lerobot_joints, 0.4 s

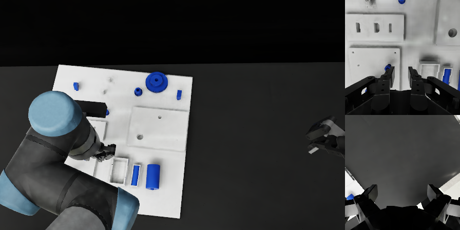R joints -203 -116 115 -90 -91 17, 337 -254 309, 1 -2 -100, -65 -76 1, 85. L joints -205 -86 132 -135 -90 -18, 421 206 63, 0 0 -100, -11 -99 0, 25. Camera 224 19 848, 36 -1 -93, -2 -100 0
{"right_j1.pos": -203.4, "right_j2.pos": -115.9, "right_j3.pos": 115.0, "right_j4.pos": -90.2, "right_j5.pos": -91.0, "right_j6.pos": 17.4, "right_grip.pos": 100, "left_j1.pos": -204.5, "left_j2.pos": -86.2, "left_j3.pos": 131.8, "left_j4.pos": -135.4, "left_j5.pos": -90.0, "left_j6.pos": -17.9, "left_grip.pos": 29}

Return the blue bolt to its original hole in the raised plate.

{"right_j1.pos": -203.4, "right_j2.pos": -115.9, "right_j3.pos": 115.0, "right_j4.pos": -90.2, "right_j5.pos": -91.0, "right_j6.pos": 17.4, "right_grip.pos": 100, "left_j1.pos": -200.8, "left_j2.pos": -85.5, "left_j3.pos": 131.9, "left_j4.pos": -136.0, "left_j5.pos": -89.8, "left_j6.pos": -13.8, "left_grip.pos": 30}
